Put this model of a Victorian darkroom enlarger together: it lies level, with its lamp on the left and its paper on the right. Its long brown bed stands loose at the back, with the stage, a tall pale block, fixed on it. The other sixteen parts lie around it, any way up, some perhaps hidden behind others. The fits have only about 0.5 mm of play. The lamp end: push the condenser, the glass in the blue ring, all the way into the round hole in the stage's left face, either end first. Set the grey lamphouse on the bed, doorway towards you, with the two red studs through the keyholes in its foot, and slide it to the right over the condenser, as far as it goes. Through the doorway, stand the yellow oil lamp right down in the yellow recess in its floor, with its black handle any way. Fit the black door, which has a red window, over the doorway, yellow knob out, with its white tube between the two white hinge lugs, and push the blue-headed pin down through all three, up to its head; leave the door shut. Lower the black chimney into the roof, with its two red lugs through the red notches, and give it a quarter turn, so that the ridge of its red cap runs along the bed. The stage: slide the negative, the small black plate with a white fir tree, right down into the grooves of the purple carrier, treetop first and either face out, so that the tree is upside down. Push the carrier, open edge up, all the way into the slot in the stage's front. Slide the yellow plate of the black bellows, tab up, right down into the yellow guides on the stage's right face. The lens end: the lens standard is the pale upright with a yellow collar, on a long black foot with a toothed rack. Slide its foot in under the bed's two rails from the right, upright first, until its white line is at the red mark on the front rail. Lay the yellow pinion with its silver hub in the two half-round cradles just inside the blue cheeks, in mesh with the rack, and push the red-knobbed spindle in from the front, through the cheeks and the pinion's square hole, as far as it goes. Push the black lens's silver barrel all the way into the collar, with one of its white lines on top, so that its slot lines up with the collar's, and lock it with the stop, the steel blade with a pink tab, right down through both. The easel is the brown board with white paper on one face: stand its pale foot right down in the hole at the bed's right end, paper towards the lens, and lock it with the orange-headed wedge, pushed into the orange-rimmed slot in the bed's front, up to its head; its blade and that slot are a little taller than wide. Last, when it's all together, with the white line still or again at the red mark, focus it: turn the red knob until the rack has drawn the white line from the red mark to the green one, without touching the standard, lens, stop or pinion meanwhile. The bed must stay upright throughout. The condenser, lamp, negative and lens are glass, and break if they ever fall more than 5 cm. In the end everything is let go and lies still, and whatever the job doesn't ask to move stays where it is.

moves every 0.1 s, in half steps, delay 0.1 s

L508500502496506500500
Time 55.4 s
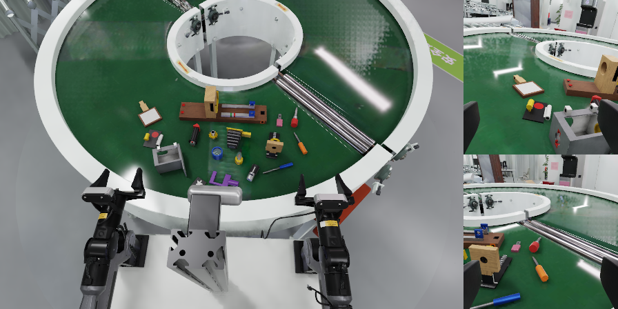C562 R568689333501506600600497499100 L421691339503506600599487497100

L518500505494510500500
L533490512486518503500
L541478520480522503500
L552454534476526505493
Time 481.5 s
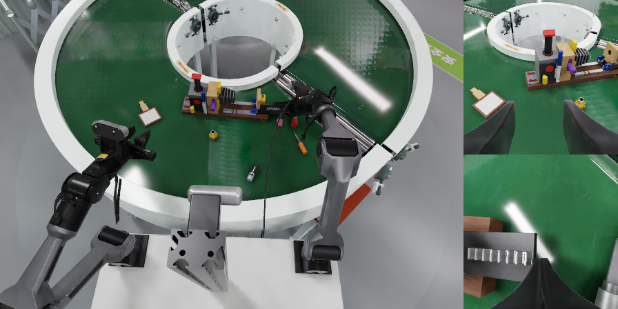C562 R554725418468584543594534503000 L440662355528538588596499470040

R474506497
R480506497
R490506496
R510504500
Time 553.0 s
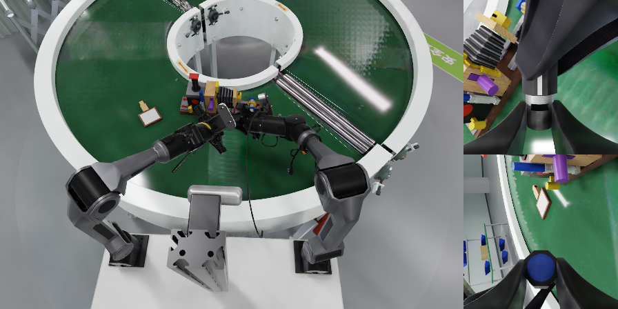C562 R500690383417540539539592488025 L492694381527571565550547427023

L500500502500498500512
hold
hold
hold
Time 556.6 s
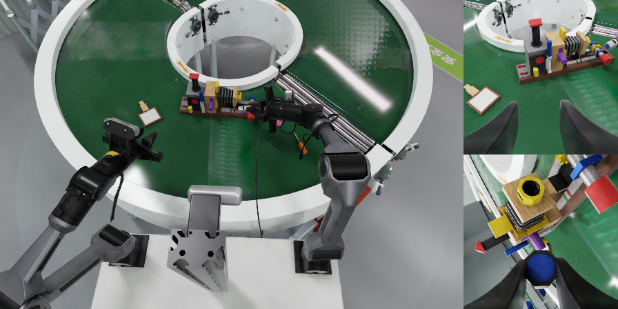C562 R521697403426546549516583446025 L444664355529543585594503467035

R547534566480526507490 L486496509506496492500
R543530564482526505490 L493498514506496494500
R529526559486522505490 L501502518504498494500
R516518549490518502490 L507504518
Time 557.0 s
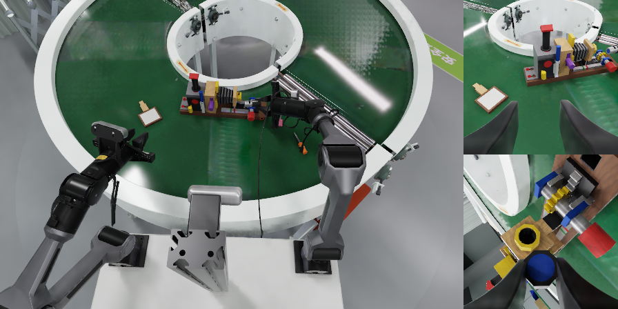C562 R527703413430549552504576435025 L440662353527540588596500471035

R510512542494516502490 L509506520
R506506536496514500490 L511506520
R503500530498510498490 L513508519
R499496522500508498490 L513508519
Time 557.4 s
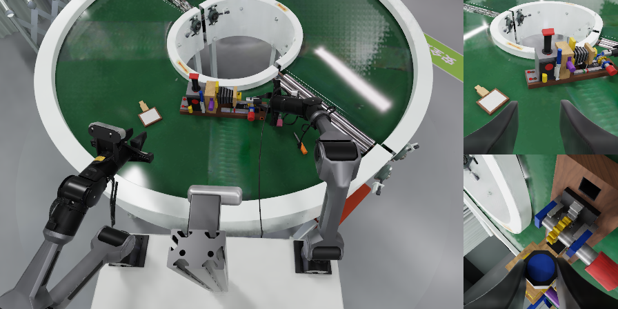C562 R528708419432550554497571430025 L439661353527538589596499471035

R497494518502506496490 L511508518
R495492516504506496490 L507506512
R495490516504506496490 L504504506
R495490516506504496490
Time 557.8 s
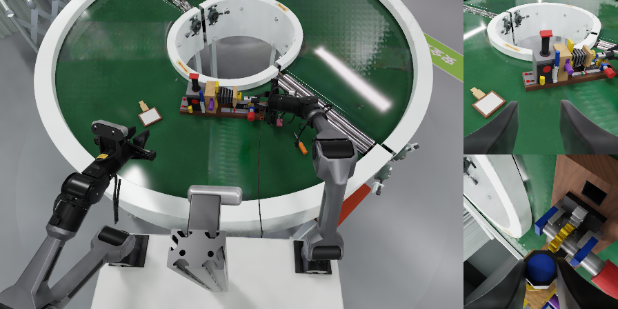C562 R526710421433551554495570429025 L440661355528538588596498471035

R501486514506504496490
R504484510506504496490
R508482510506506496490
R508480510506506496490
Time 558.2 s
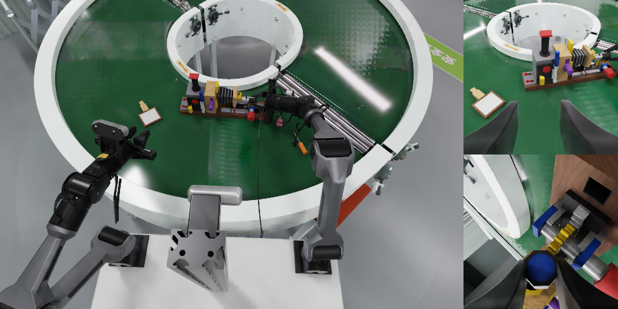C562 R524711422433551554495570428025 L441662355528538588596498471035

R508482508506504496490
R508480508506504496490
R506482506506504496490
R504482504506502498490
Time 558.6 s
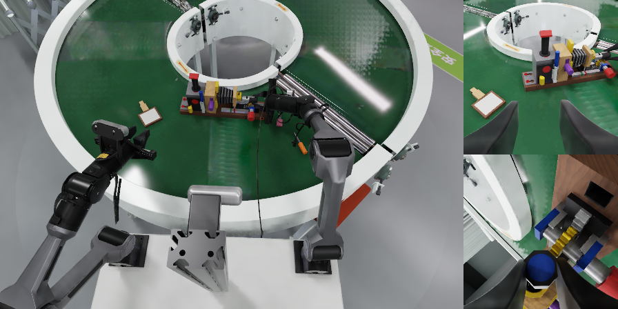C562 R525710422434551555495570429025 L441662355528538588596498471035

R502486502
R500494500
hold
hold
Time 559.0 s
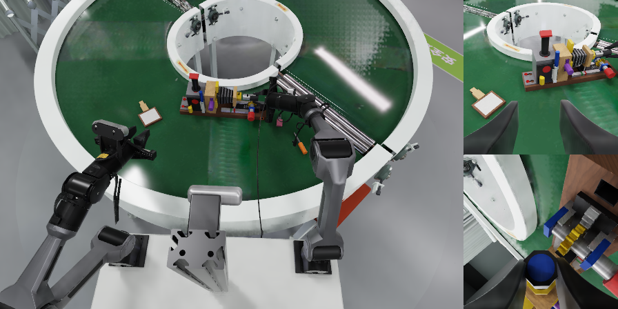C562 R525708423435551556495571430025 L441662355528538588596498471035

hold
R500500500498500498490
R498500498
R494500498
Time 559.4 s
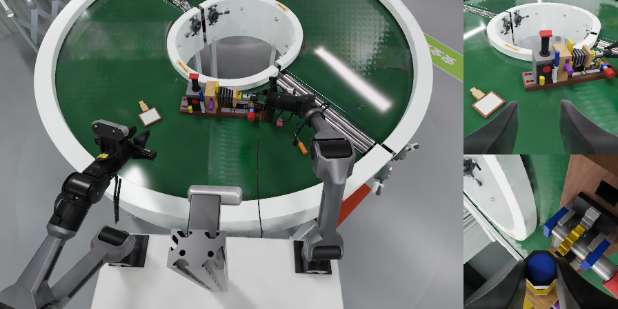C562 R525709423435551556496571430025 L441662355528538588596498471035

R492500500
R492500500
R492500500
R490498500
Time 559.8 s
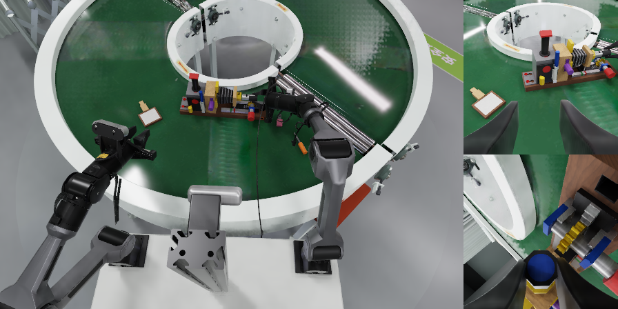C562 R524708423435551556496571430025 L441662355528538588596498471035

R490498500
R494498500
hold
hold
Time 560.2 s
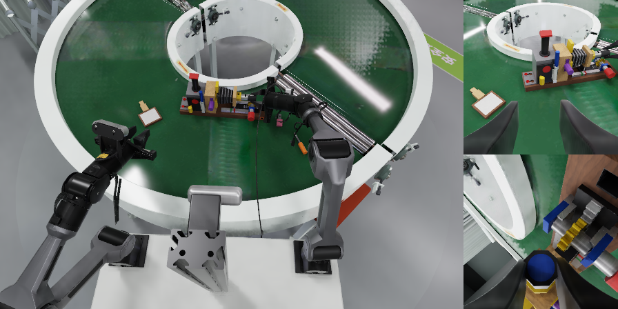C562 R523708423435551556496571430025 L441662355528538588596498471035

hold
R500502502498502500490
R502504504
R502504504
R502504502
R500504502
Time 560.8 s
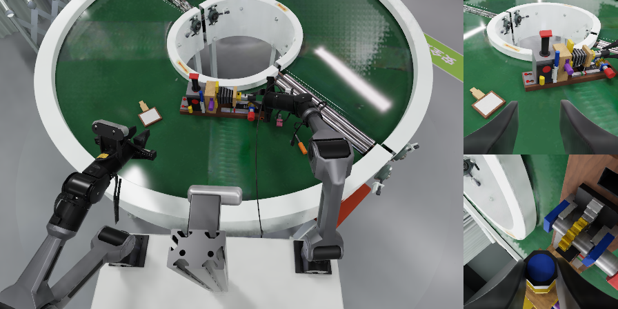C562 R523708423435552556495571430025 L441662355528538588596498471035

R500504502
R500504502
R500504502
hold
hold
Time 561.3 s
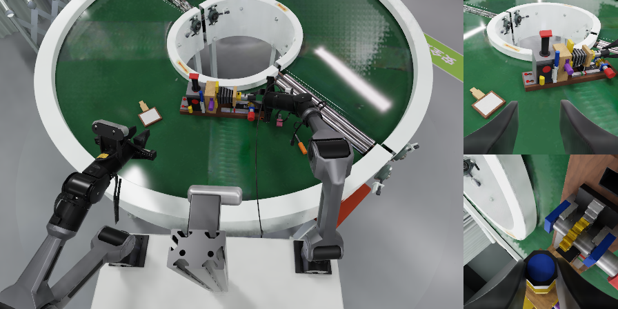C562 R523708423435552556495571429025 L441662355528538588596498471035

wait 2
R494502500498502498508
R490502500
R488500501
R486500501
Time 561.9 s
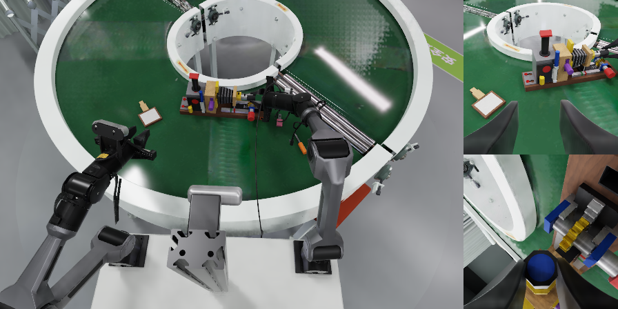C562 R522708423436552556495570429026 L441662355528538588596498471035

R490500500
hold
hold
R504502502
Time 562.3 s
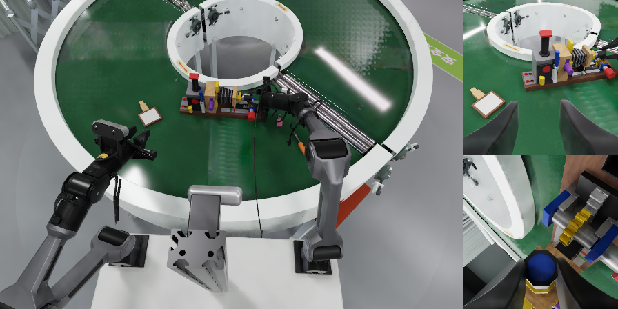C562 R520708423436552556495570429026 L441662355528538588596498471035

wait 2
R498500502
R494500502
R490500500500500502500
R488500501
R486500501
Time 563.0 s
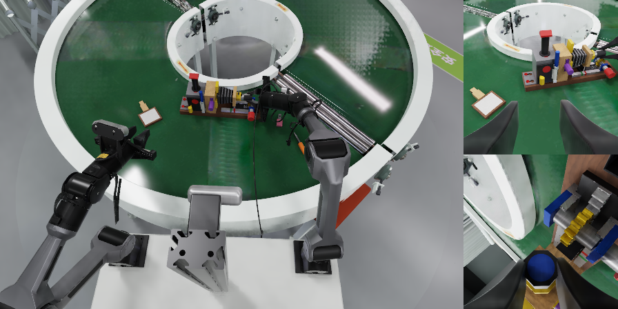C562 R519708423436553556495570429026 L441662355528538588596498471035

R486500503
R490500502
R494500500
hold
